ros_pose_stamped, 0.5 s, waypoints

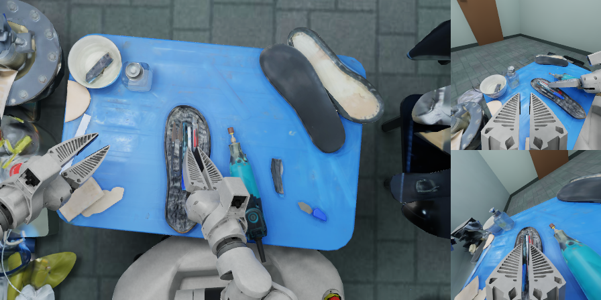R 502 50 42, 77 27 -58, -7 -87 -49, 14. L 525 230 147, 50 -59 -64, -76 -65 1, 25. Camera 414 -19 1467, 7 0 -100, -6 -100 -1
right_pose: {position: {x: 0.5020, y: 0.0500, z: 0.0422}, orientation: {x: -0.879, y: 0.137, z: -0.403, w: 0.217}}
right_gripper: {position: 0.0139}
left_pose: {position: {x: 0.5250, y: 0.2300, z: 0.1465}, orientation: {x: 0.824, y: -0.377, z: 0.383, w: 0.180}}
left_gripper: {position: 0.0248}

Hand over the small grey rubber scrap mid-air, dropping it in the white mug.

right_pose: {position: {x: 0.5019, y: 0.0489, z: 0.0707}, orientation: {x: -0.862, y: 0.117, z: -0.445, w: 0.211}}
right_gripper: {position: 0.0132}
left_pose: {position: {x: 0.5251, y: 0.2301, z: 0.1465}, orientation: {x: 0.824, y: -0.377, z: 0.383, w: 0.179}}
left_gripper: {position: 0.0247}
